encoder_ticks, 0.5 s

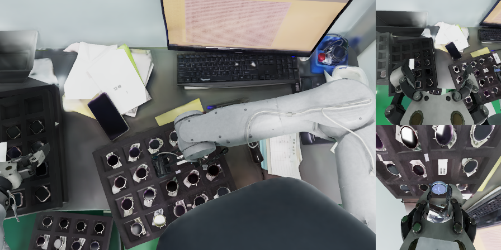R joints 5 -69 -21 -96 -12 -10 70, 354 -47 86, 0 0 -100, 100 0 0, 37. L joints 79 -54 -111 -124 38 -6 -75, 463 346 323, 79 -22 -57, -26 -96 0, 121. Camera 188 28 1002, 27 -10 -96, -33 -94 0
2099,1264,1810,956,1914,1929,2842,37,2944,1434,784,636,2479,1981,1189,121

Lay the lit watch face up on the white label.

2086,1203,1781,1027,1917,1922,2806,26,2944,1434,784,636,2479,1981,1189,121
